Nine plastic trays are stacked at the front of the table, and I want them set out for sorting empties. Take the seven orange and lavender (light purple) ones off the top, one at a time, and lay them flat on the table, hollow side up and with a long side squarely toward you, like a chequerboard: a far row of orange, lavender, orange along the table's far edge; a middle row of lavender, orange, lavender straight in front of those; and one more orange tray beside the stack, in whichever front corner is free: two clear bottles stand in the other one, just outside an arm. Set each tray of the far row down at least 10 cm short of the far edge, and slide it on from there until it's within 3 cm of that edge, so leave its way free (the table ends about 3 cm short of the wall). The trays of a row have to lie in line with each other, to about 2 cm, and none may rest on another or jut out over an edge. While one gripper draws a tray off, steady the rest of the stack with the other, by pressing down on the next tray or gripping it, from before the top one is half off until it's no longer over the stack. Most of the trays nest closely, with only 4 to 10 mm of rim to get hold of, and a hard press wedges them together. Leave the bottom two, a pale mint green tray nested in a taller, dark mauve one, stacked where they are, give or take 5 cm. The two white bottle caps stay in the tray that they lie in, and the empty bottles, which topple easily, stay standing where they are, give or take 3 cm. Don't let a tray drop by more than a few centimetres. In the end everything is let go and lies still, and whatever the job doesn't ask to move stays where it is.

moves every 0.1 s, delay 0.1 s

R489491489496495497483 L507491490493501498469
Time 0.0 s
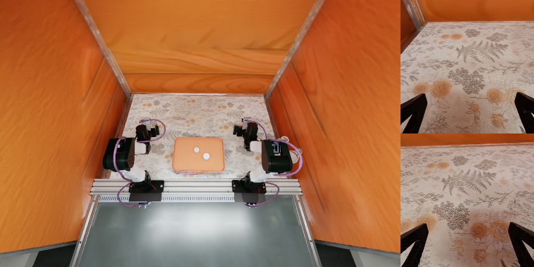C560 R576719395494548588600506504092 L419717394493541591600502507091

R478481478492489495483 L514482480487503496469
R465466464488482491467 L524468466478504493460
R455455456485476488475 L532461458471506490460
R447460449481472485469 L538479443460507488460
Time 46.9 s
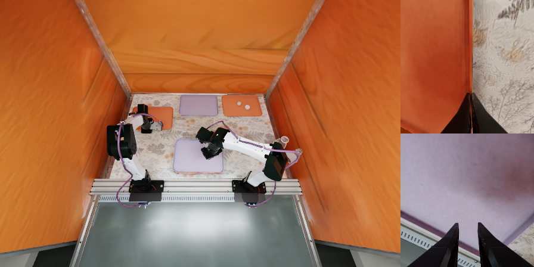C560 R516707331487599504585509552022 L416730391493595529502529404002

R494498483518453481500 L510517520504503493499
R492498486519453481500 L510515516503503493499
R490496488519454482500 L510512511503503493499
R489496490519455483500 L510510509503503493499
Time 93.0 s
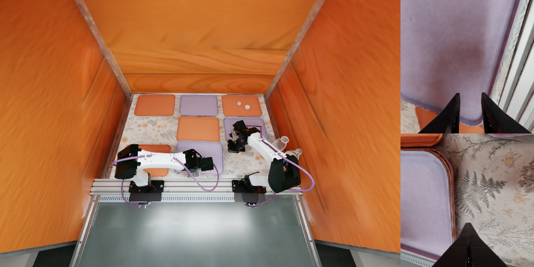C560 R551719344471596505596529497000 L494715316500596529503529404022

R498498502 L507495510508507502500
R498498503 L507495509506505501500
R498498503 L508495508506503500500
R498498503 L508496507505503500500
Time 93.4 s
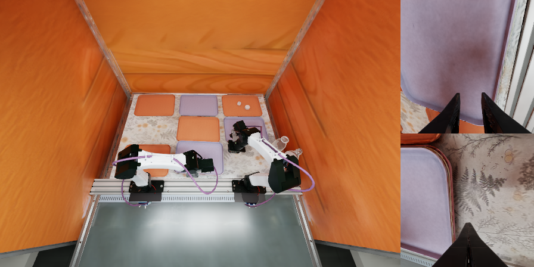C560 R551719344471596504596529497000 L494715317500595532498532405022

R498498503 L506497506504502500500
R498498503 L504498503503501500500
R498498502 L502499501
R498499502
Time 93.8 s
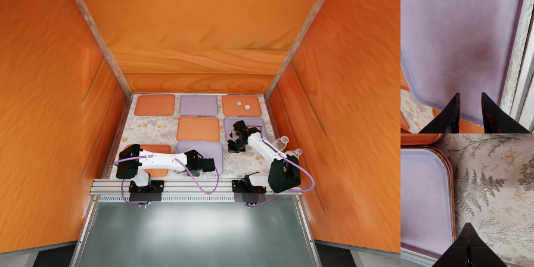C560 R551718344471596505596529497000 L495714319500594535497535406022

hold
hold
hold
L504504493
L508508486
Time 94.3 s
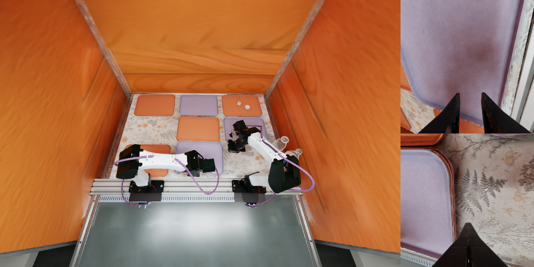C560 R551718344471596505596529497000 L496714319500593536496536407022

L514514476
L516517472
L514519478500497498500
L511520487500496498500
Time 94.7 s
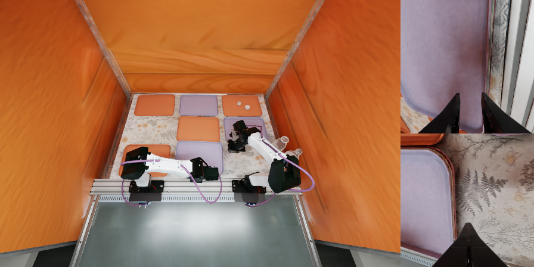C560 R550718344471595505596529497000 L501720310500593536492536407022

L505517498500496498500
L502516503500496498500
L498514505500497499500
L494516506
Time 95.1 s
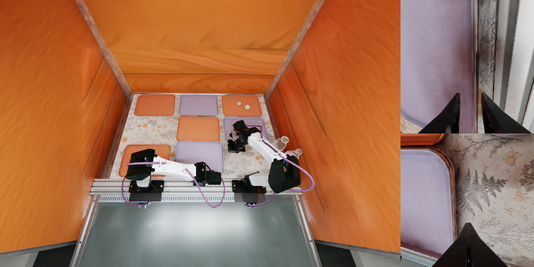C560 R550718344471595505596529497000 L504723309504593536494536407022

L492514505500497502500
L491511504500498502500
L491508504500498502500
L490507504500498503500
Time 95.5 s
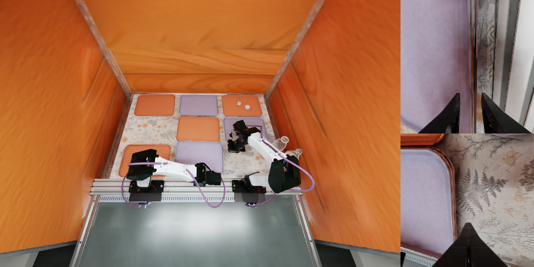C560 R550718344471595505596529497000 L504725309504593536494536407022

L490506504500498503500
L490506504500498503500
L492506504500498502500
L494504503
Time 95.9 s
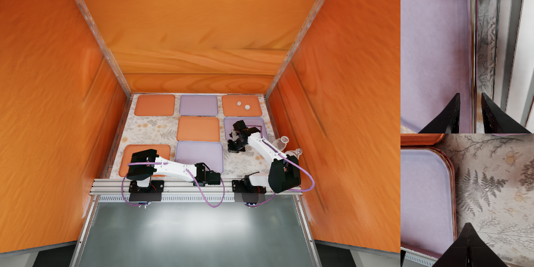C560 R550718344471595505596529497000 L503726310502593536495536407022

L497501501
hold
hold
hold
L500499500500499500478
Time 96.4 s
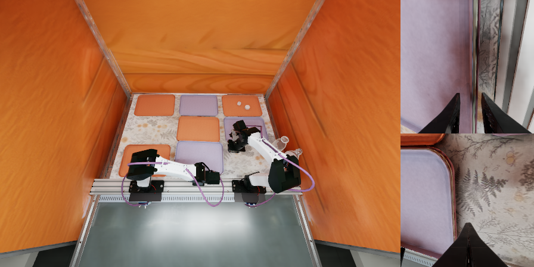C560 R550718344471595505596529497000 L502727310501593536495536407022

L500499500500500500478
L500499500500500500493
hold
hold
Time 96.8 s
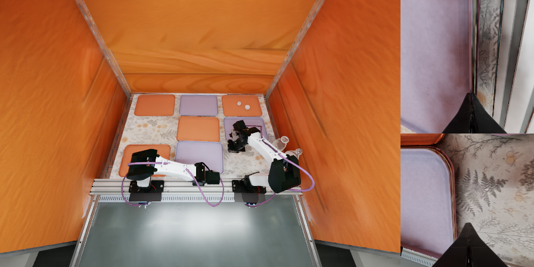C560 R550718344471596504596529497000 L502727310501593536496536407002

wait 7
L500491500502500500500
L500482500503500500500
L500475501505500500500
L500469502506500500500
L486473505505500499500
L472478506503501499500
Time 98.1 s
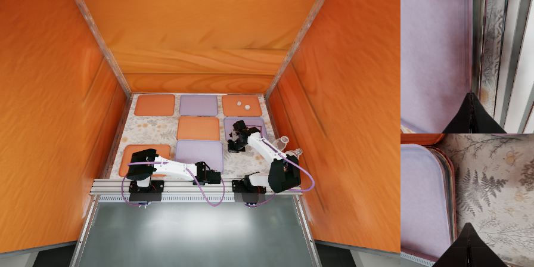C560 R550718344471596504596529497000 L502723310500593537496537407002

R489503496 L454482510
R477505492 L442487512501501501500
R462510489 L446491512
R456515488 L454493511500502502500
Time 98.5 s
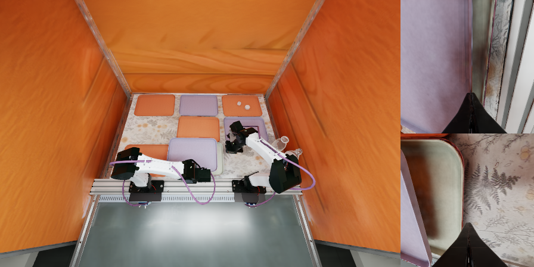C560 R545718342470595503595530500000 L490719312503593538499538407002

R464524492501505498500 L473495506500503502500
R475532496501507498500 L485497503500504503500
R488532502502508498500 L494498500500504503500
R494530504503506498500 L495499499500503502500
